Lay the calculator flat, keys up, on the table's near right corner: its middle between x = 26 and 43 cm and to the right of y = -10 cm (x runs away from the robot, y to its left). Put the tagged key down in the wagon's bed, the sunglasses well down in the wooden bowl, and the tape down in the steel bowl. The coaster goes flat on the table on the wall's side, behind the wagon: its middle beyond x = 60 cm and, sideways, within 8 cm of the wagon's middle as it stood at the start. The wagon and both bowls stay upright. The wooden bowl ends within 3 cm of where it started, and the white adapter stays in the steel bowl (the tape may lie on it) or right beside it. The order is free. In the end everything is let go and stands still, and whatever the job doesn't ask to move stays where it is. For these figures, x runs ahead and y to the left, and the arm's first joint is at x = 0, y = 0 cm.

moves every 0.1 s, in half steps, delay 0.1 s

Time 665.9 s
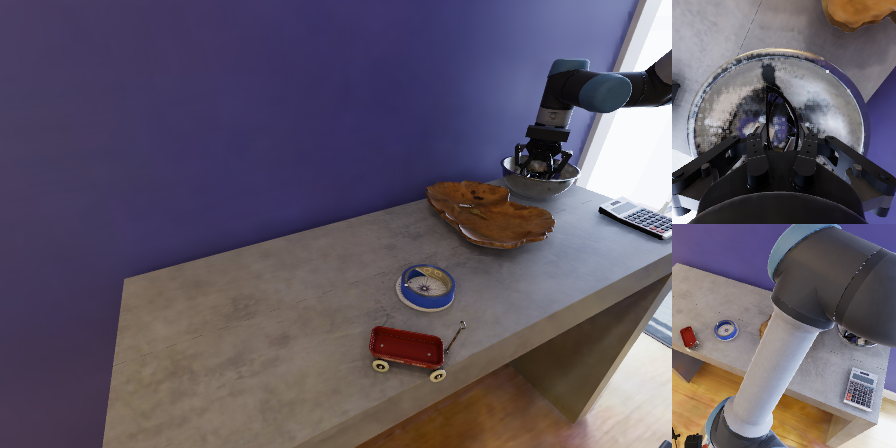C531 R642602466500600500417500556047

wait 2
R501468502
R501436502
R498388501
R497350499
R469346470500508500490
R441352442500514500490
R403394404500522500490
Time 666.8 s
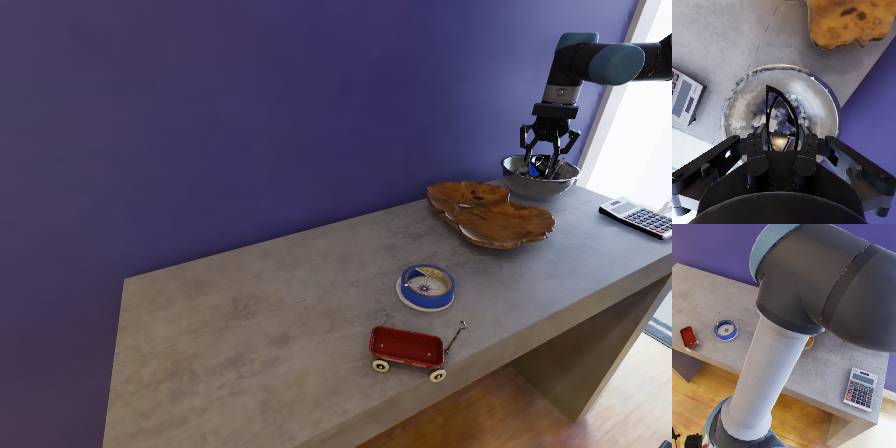C531 R642589465500600500417500556047

R374434374500528500490
R355474353500534500490
R345502340500536500490
R342528335500538500490
R341544333500538500490
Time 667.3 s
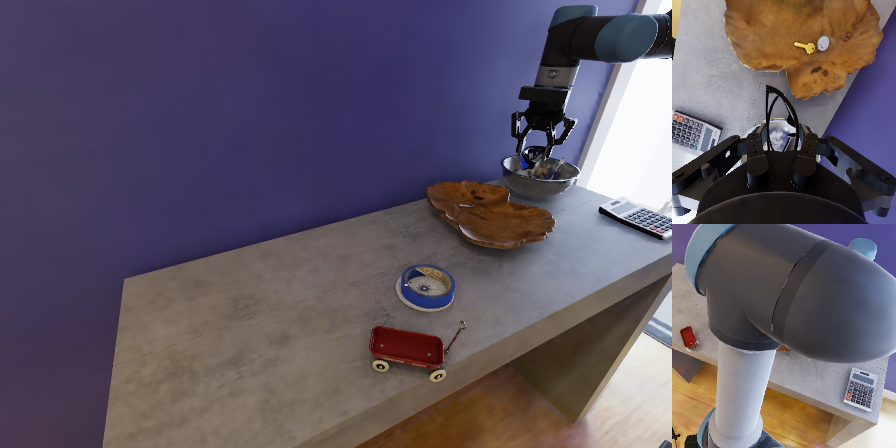C531 R625576449500600500426500567047

R354552349500534500490
R370554363500530500490
R406542402500522500490
R440530436500514500490
R466520465500508500490
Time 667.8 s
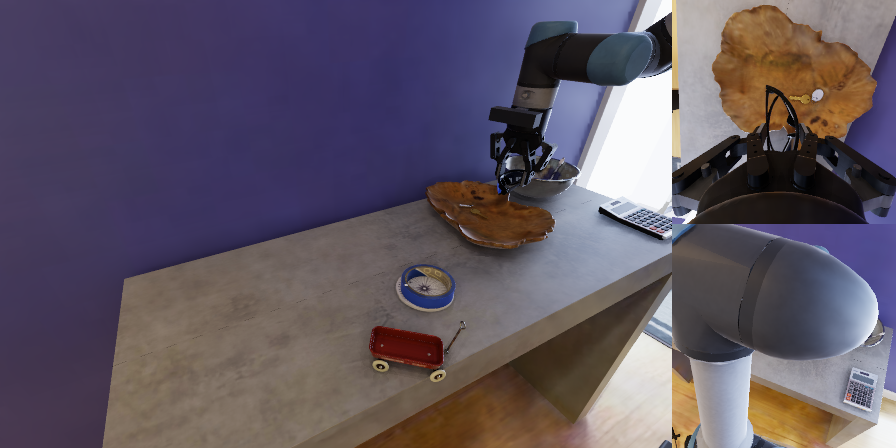C531 R603583425500600500440500580047

R483512482
R491508492
R494506494
R496506498
R499504498
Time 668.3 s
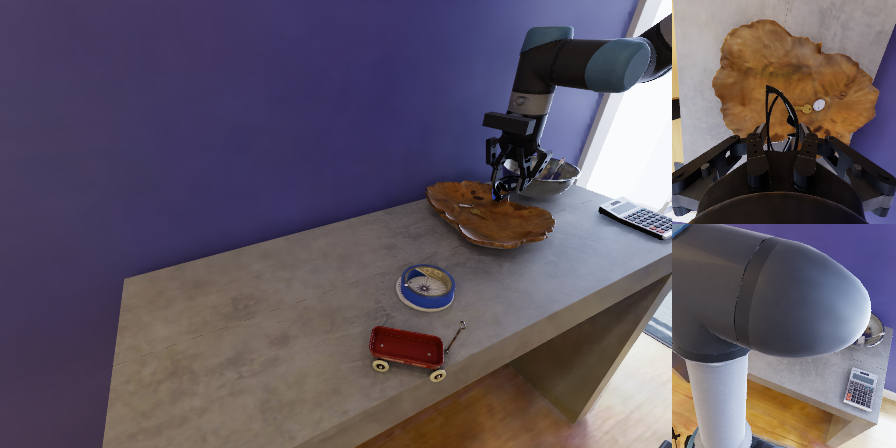C531 R600585422500600500442500581047

hold
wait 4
R477508481500504500490
R453516463500510500490
R430536443500514500490
R412554428500518500490
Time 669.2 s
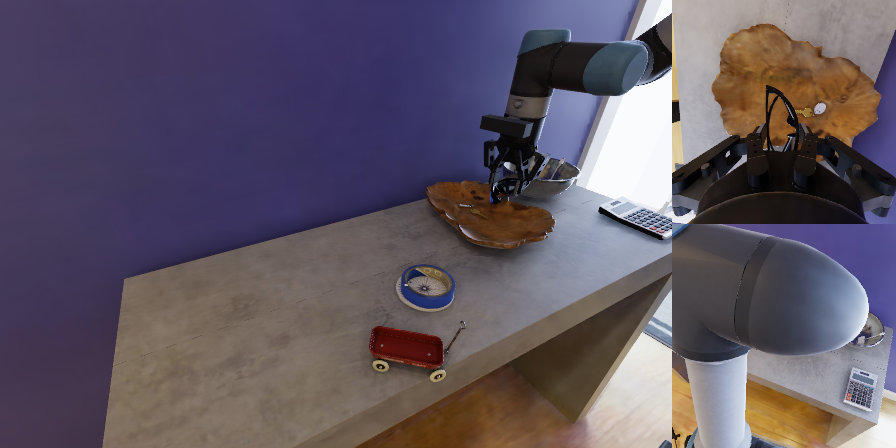C531 R597586420500600500443500582047

R425572439500516500490
R443586454500512500490
R465570472500508500490
R481552483
R490530490500502500514
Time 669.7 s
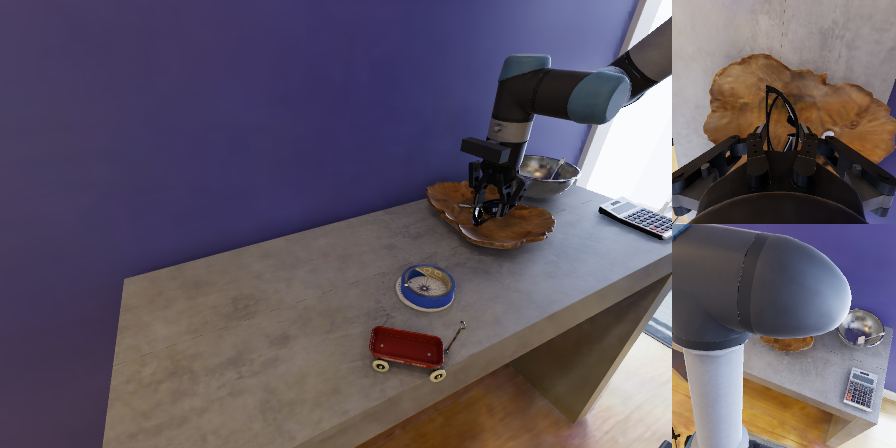C531 R588595413500600500449500586047

R494516494500500500513
R496508498500500500513
R499504498500500500513
R499502498500500500513
hold
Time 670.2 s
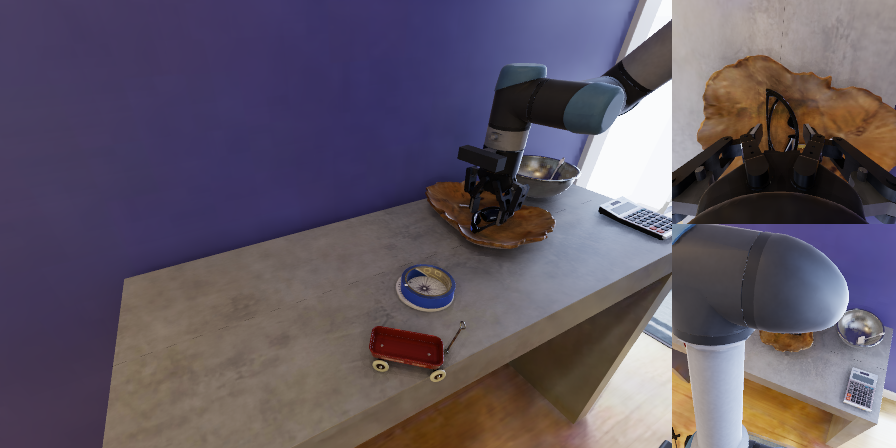C531 R587599412500600500449500586060

hold
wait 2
R500468500
R500438500
R475420466500482500495
R451412431500464500495
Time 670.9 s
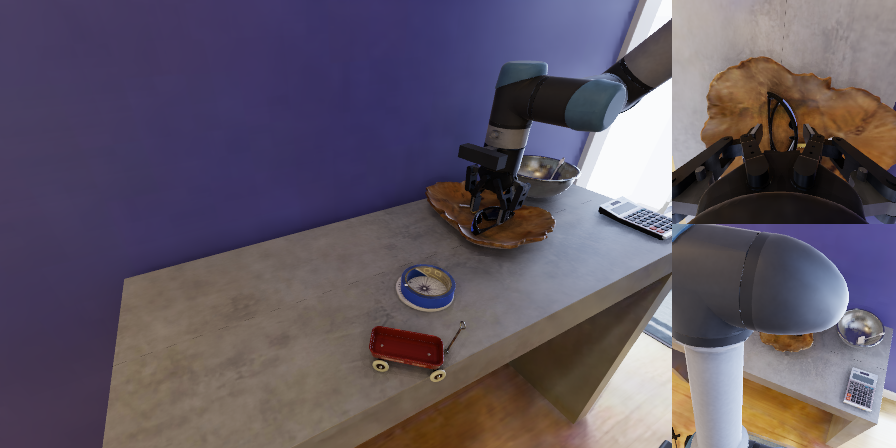C531 R587597411500600499449501586060

R418426386500440500489
R394444349501422502489
R377464324501410502486
R367478311501402502487
R369502310501400502485
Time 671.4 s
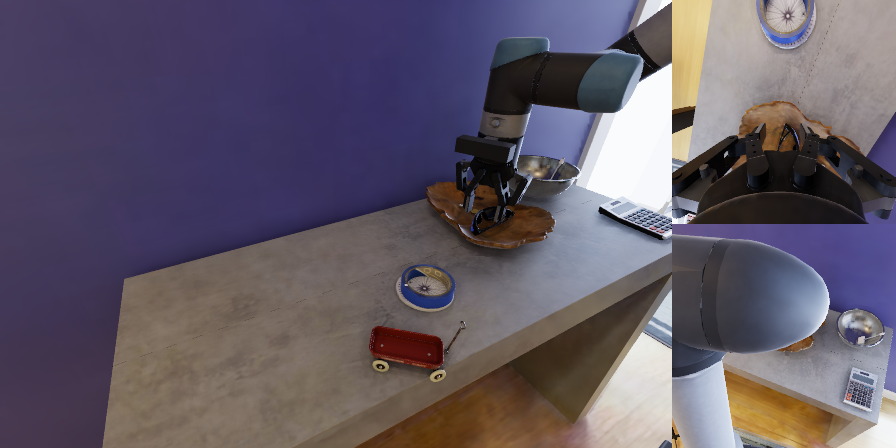C531 R576588397500600499429501570050

R372520315501402502487
R386536335501412502488
R400546355500420500490
R428536396500442500495
R453526435500462500500
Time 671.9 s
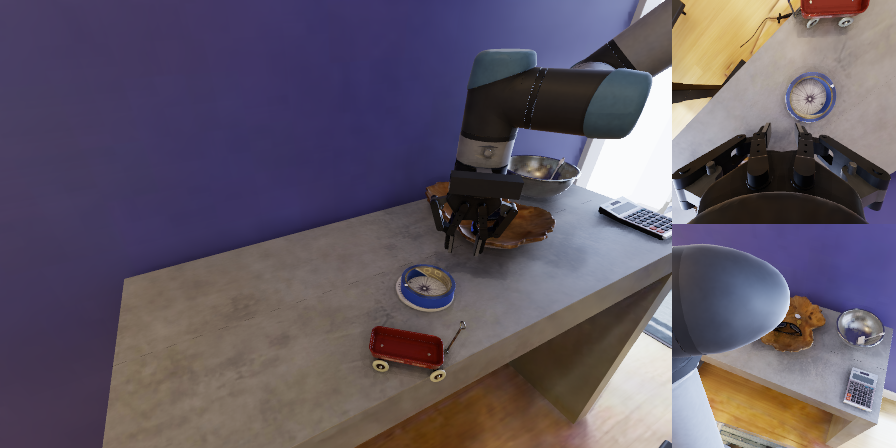C531 R558590369500600499404500528036

R473514465500480500500
R485506483501490502500
R492502493
R495500499
hold
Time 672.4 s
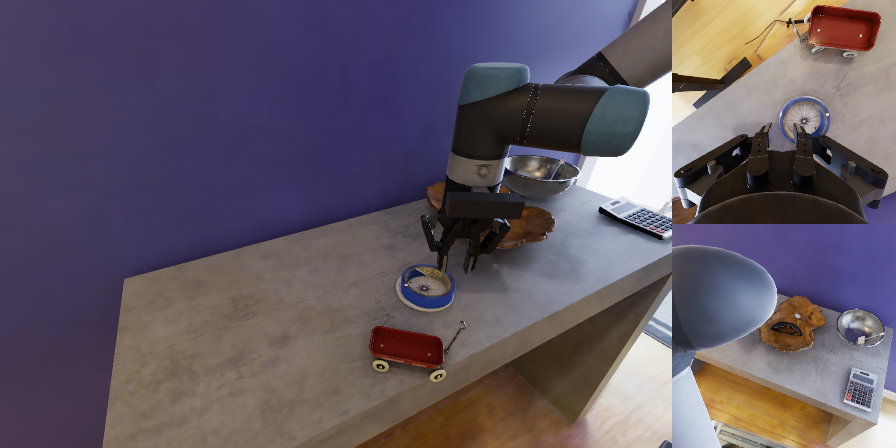C531 R552593361500600500401500512032

hold
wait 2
R504520502
R505540504
R505560504
R505572504
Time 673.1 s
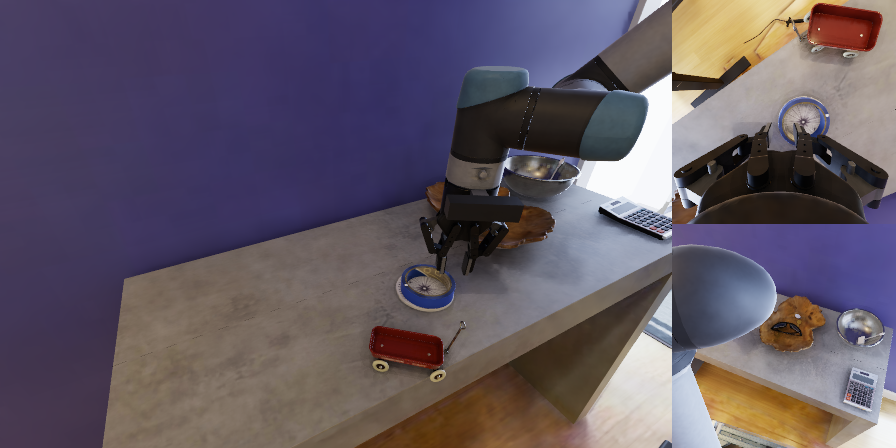C531 R552595361499600500401499512032

R504558502
R504542502
R504524502
R504514502
R503508501499500498468
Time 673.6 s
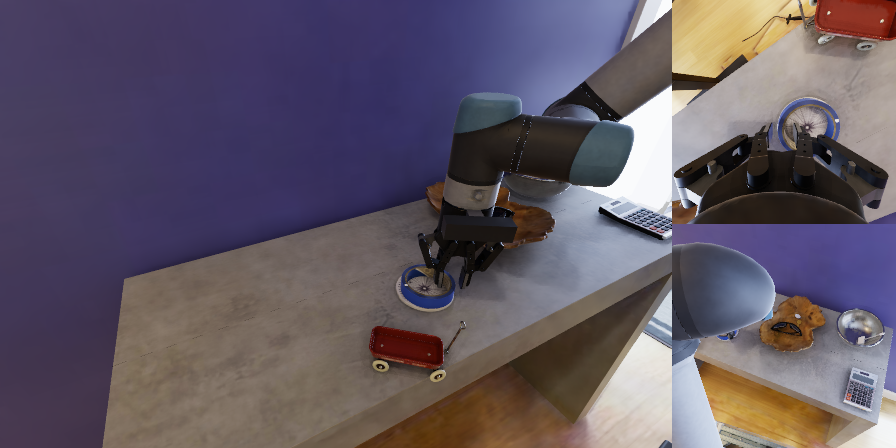C531 R552603361499600500401499512032

R503504501499500498468
R503504501499500498468
hold
R501500502500500500480
R500498500502500499488
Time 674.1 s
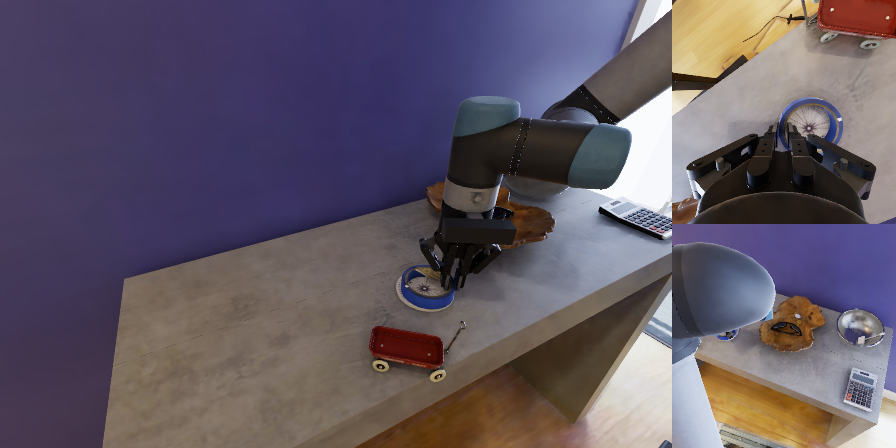C531 R552604361500600499401500512012

R500498500502500499488
R500468500502500499488
R500440500
R512400514
R526368529
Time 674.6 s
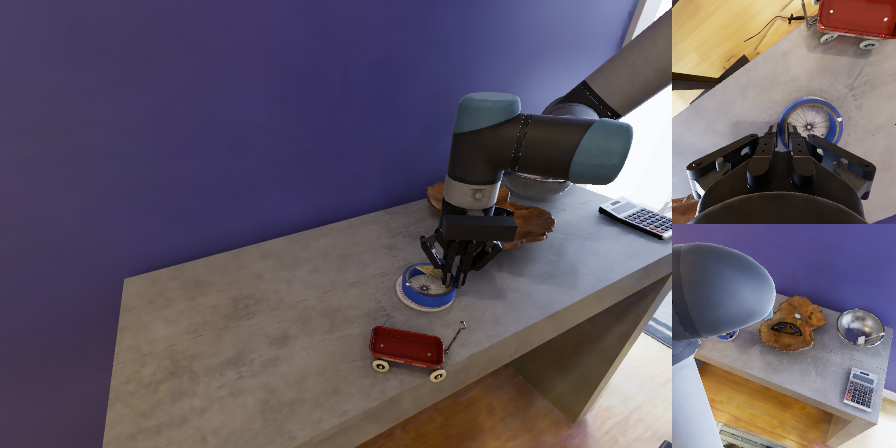C531 R553602362501600500401501512012

R562376571501496502490
R594392607501494502490
R624420638501492502490
R643444655501490502490
R654460665501490502490
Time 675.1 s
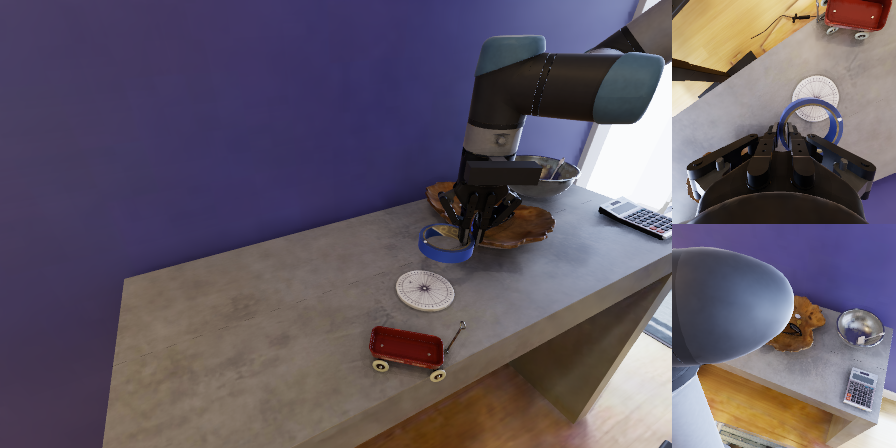C531 R563585373501600500400501510012

R659472671501490502490
R660480673501490502490
R663484674500490500490
R663488674500490500490
R663490674500490500490
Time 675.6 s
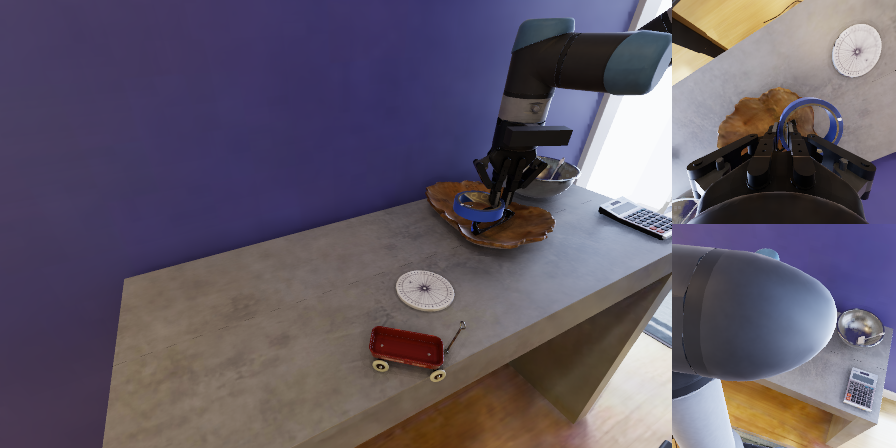C531 R586581399501600500400501505012

R664492675500490500490
R664492675501490502490
R665492677501490502490
R665494677501490502490
R665496677501490502490
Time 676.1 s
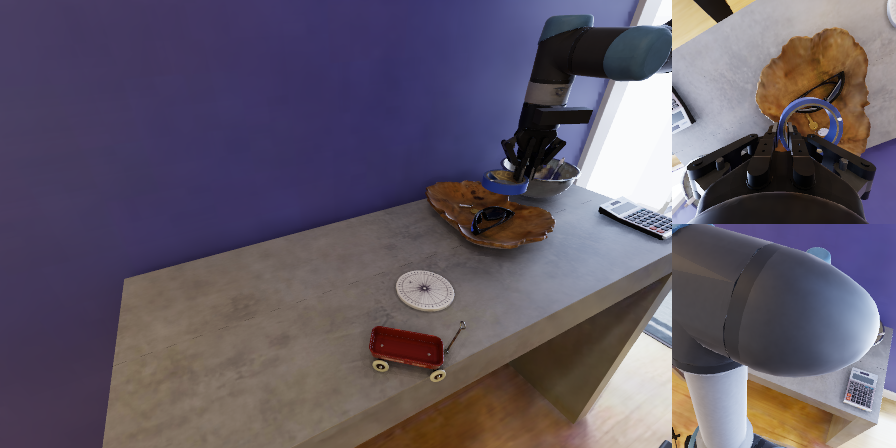C531 R611580426500600500400500499012

R663496678500490500490
R662502676500490500490
R661508675500490500490
R645512659500490500490
R630514640500492500490
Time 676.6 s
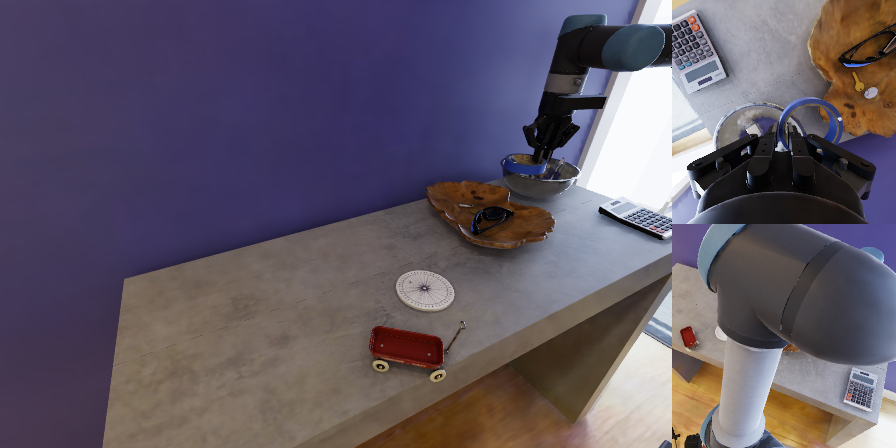C531 R635581452500600499400500494012

R592512599500494500490
R560508564
R534504535
R517500518
R508500509
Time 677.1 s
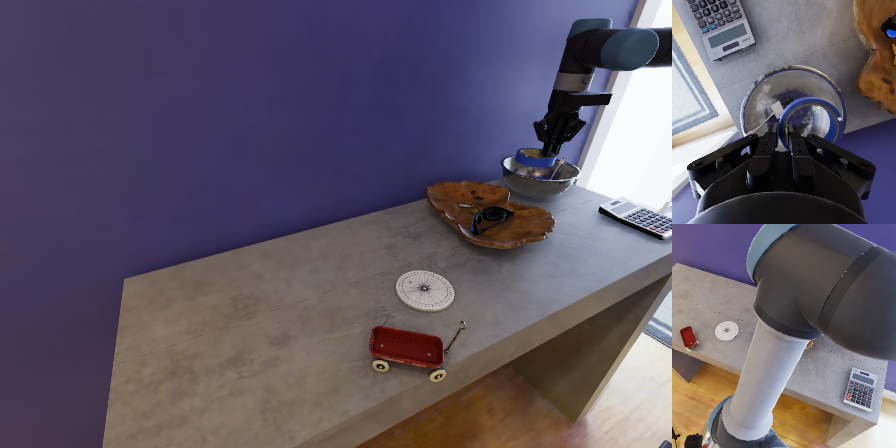C531 R648582466500600499400500491012

R502498503
hold
hold
R496500498
R496500498
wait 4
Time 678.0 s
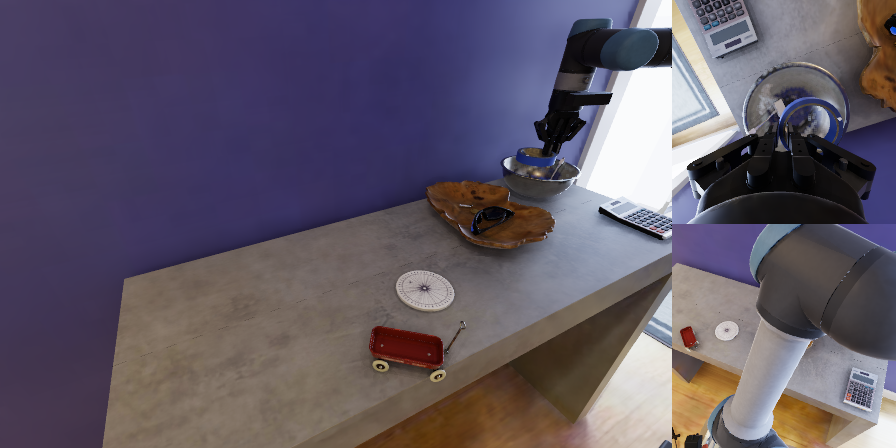C531 R649582467500600499400500491012

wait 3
R502518499
R501538497
R500564496
R500584496
R500590496
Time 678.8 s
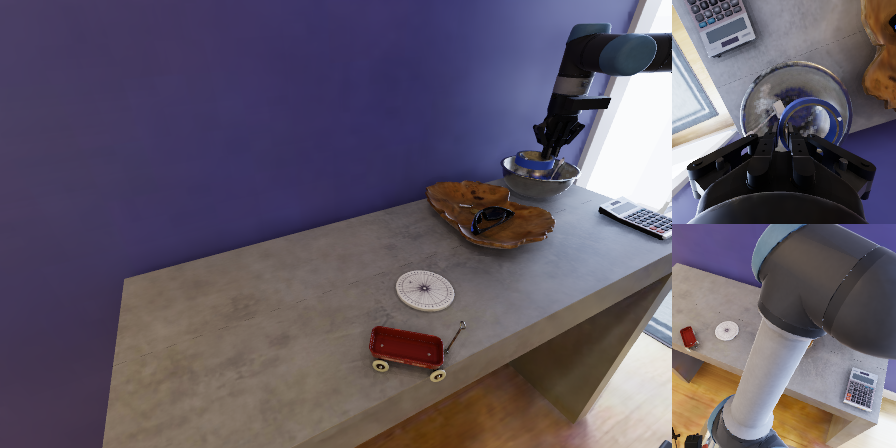C531 R649586467500600500400500491012

R501590497
R501570497
R501548497
R501530497500500500516
R499520498500500500516
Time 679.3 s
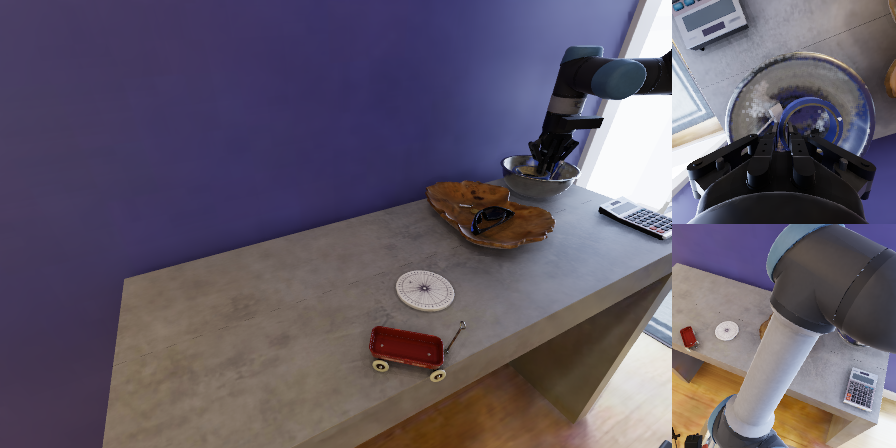C531 R649596467500600500400500491012

R499514498500500500516
R499510498498500501516
R502508499498500501511
R502504499
R500502500
